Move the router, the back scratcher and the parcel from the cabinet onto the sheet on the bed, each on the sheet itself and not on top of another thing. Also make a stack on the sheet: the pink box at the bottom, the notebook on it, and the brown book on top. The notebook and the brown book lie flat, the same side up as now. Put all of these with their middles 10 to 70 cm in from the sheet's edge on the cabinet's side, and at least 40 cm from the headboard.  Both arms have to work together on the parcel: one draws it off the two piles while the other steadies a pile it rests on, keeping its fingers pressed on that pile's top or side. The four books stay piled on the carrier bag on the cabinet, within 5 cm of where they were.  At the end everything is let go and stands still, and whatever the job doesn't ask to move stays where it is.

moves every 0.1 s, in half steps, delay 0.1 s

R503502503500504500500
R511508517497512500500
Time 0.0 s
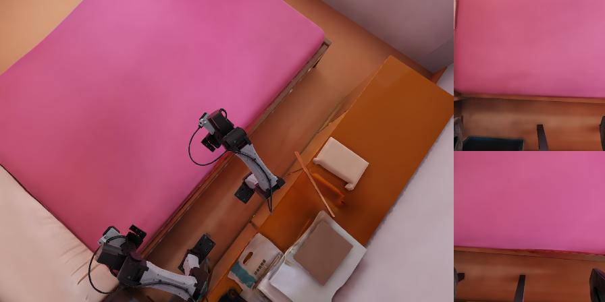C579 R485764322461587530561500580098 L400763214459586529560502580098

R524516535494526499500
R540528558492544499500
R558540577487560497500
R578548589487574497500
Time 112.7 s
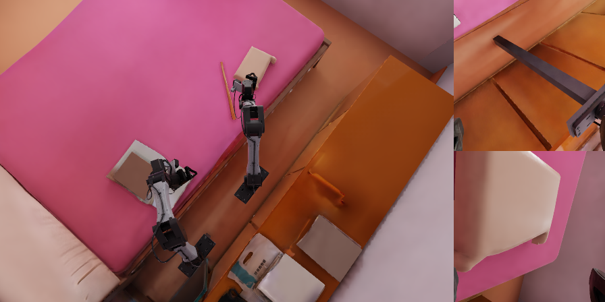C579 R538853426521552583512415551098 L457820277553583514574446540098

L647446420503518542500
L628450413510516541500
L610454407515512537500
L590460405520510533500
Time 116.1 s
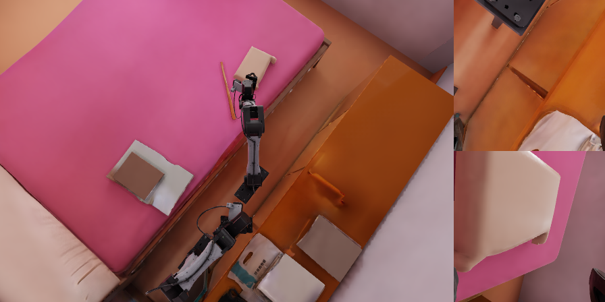C579 R538853426521552583512415551098 L521807228536591520593464497098

L671480538489514442500
L681482535486516439500
L686480531485520435500
L688480524484524433500
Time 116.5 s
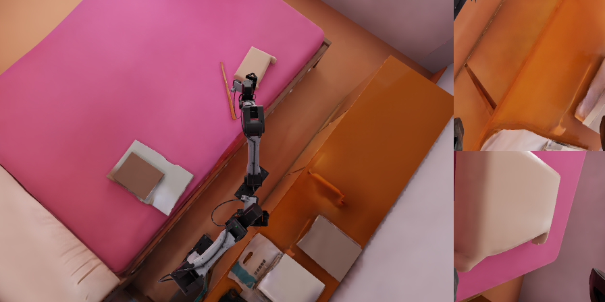C579 R538853426521552583512415551098 L544810233556582510583444496098

L685482514482528432500
L680482505482532432500
L670484495482536432500
L655488486482538434500
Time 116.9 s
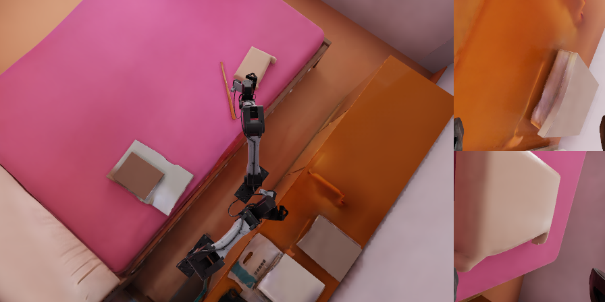C579 R538853426521552583512415551098 L568815235575566494565425495098

L639492476483542436500
L621496465483544439500
L602500457486546442500
L581504451485548445500
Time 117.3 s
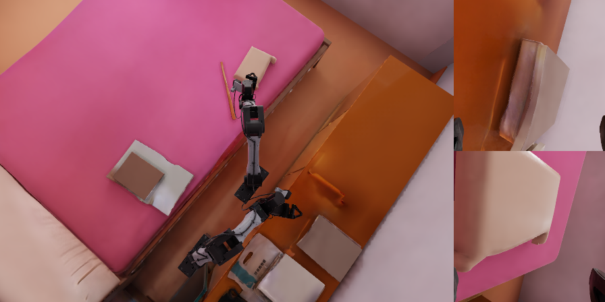C579 R538853426521552583512415551098 L586822232586545475546411495098

L563508448488548448500
L546510446490546454500
L532512445493544457500
L521512447494542461500
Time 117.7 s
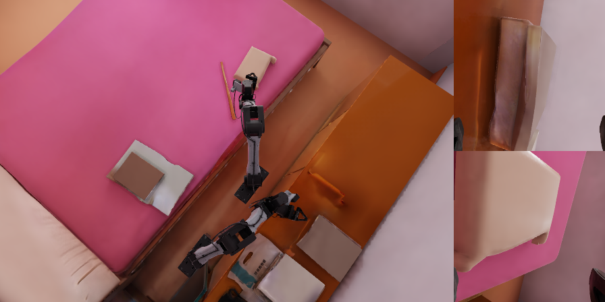C579 R538853426521552583512415551098 L594830225586527456529404496098

L512510451496540464500
L504510458499536470500
L499504467500530474500
L497498474502522480500
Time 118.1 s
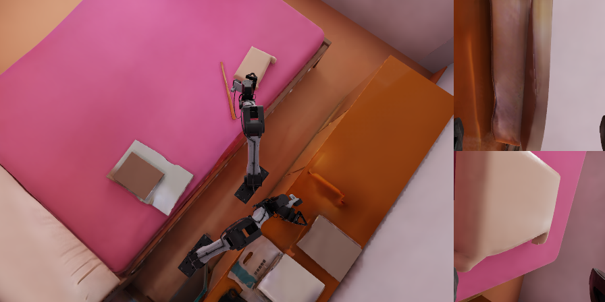C579 R538853426521552583512415551098 L595834220582517445518402497098

L497494484503516485500
L498492488503512487500
L498496491502510490500
L498498491501510492500
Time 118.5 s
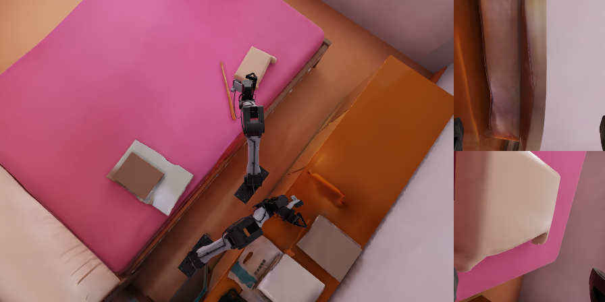C579 R538853426521552583512415551098 L595834218580514442514401495098

L498500491501510494500
L498502491501510494500
L498504494501508494500
L499504496500506497500
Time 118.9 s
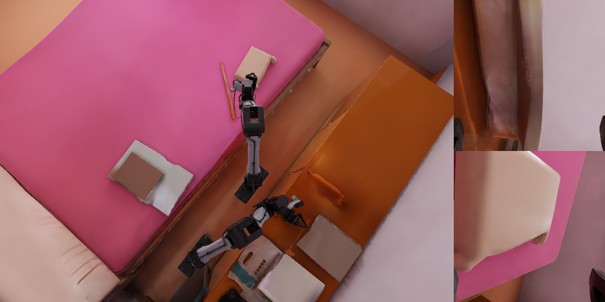C579 R538853426521552583512415551098 L595833217579512440512401495098

hold
hold
hold
hold
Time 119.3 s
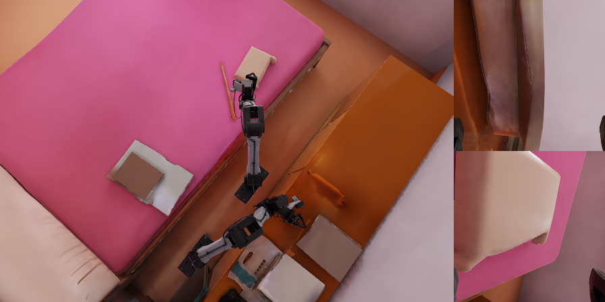C579 R538853426521552583512415551098 L595834217578511438510401495098

hold
hold
R500500500500500500460 L503504497500498500465
R500502500500500500460 L509506495500498500465
R500500500500500500460 L520512486500498500483
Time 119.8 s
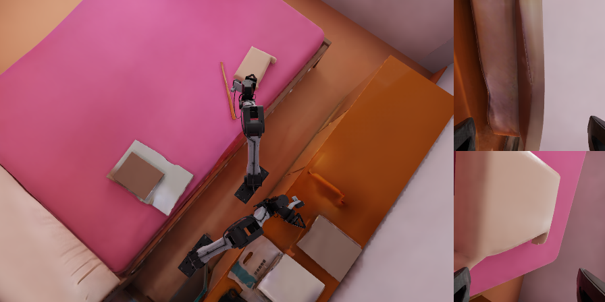C579 R538853427521552583512415551069 L595834217577511438510401495072

R500500500500500500460 L529520479
R500500500500500500460 L533520478
R500502500500500500470 L532516482
R500500500500500500485 L523508494498494501500
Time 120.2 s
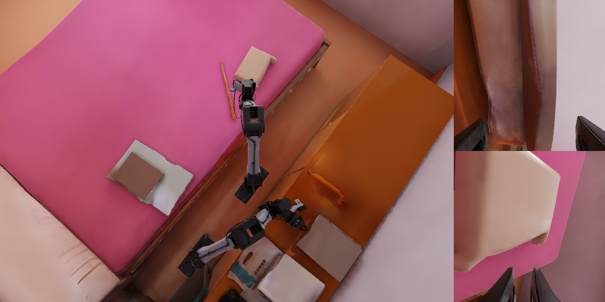C579 R538853427521552583512415551008 L599836212576511436510401494064

L521502501500492500500
L521502501500492500500
L520504499498492501500
L520506496498494501500
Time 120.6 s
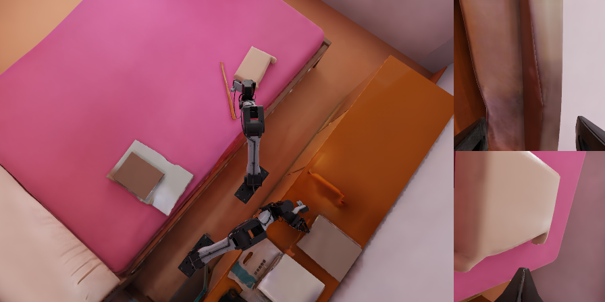C579 R538853427521552583512415551000 L601836210576511436509401494064

L519506495497494503500
L519506498498494501500
L514504501498494501500
L513504503498494501500
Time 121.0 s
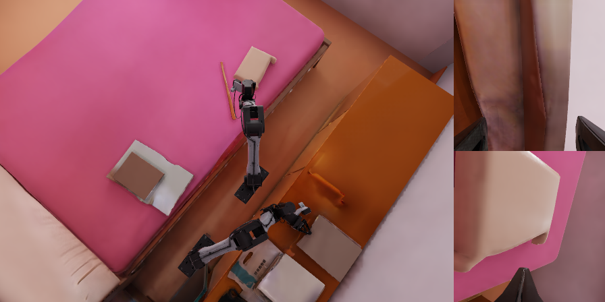C579 R538853427521552583512415551000 L604837208576511436509401494064

L513504503498494501500
L510504502498494501500
L508504504498494504500
L507504505498494504500
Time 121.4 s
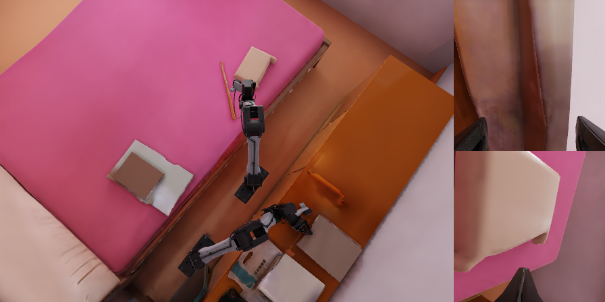C579 R538853427521552583512415551000 L605837208576511436509401493064

L505504506497494503500
L505502506498494501500
L505502506498494501500
L504502505
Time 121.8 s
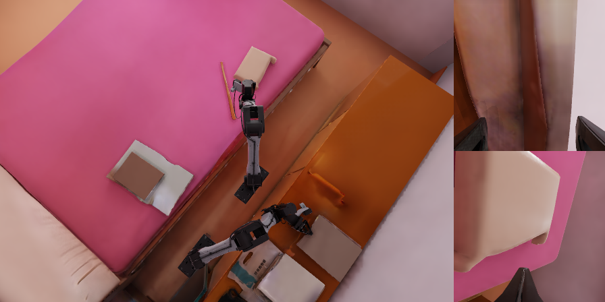C579 R538853427521552583512415551000 L605837208577511437510401494064

L503502503
hold
hold
hold
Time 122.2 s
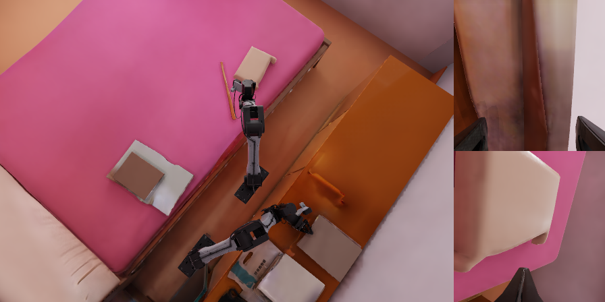C579 R538853427521552583512415551000 L606837209578511438510401494064

hold
L499502498500500500460
L499502498500500500460
L497502500498500501460
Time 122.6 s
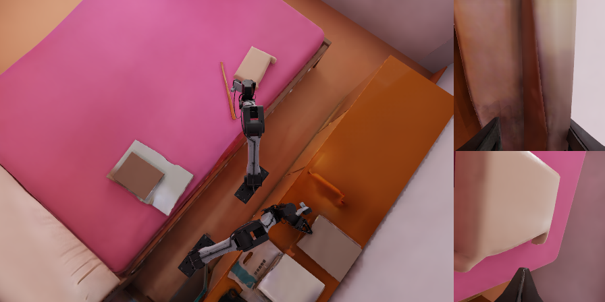C579 R538853427521552583512415551000 L606837209578511439509401494034

L497506500498500504475
L497508500498500504478
L497508500498500504478
L497508500498500504478
L497508500
L497508500
L497508500
L497506500
L496506501
L494506502
L488506510
L483504517
L475504520
L469502525
L468500527
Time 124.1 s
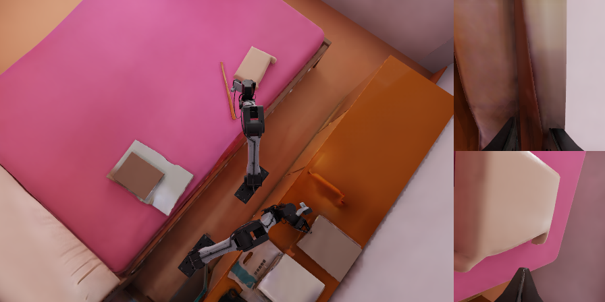C579 R538853427521552583512415551000 L606837209578510439508401494022

L466500531
L469500531
L469498531
L470498533
